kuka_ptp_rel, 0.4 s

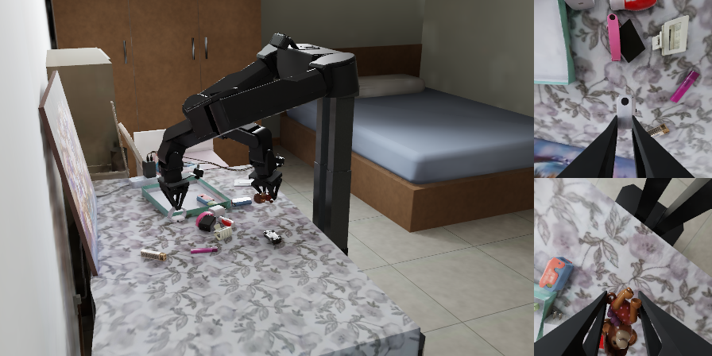R joints -62 -2 116 -111 28 80 -9, 249 1 76, -23 -14 -96, -52 85 0, 43. L joints 79 -7 -112 67 -35 -60 33, 588 39 109, -7 -1 -100, -20 98 1, 18. Torso joints 40. Base. Camera 967 1667 803, -37 -86 -34, -92 39 0

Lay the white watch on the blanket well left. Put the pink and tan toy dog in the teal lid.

R: PTP_REL {A1 -9.41, A2 12.11, A3 -0.40, A4 -1.26, A5 -3.58, A6 -8.04, A7 -2.59}
R: GRIP(0.0)
L: PTP_REL {A1 1.06, A2 -14.33, A3 1.85, A4 11.99, A5 2.46, A6 -2.31, A7 -5.13}
L: GRIP(0.0)
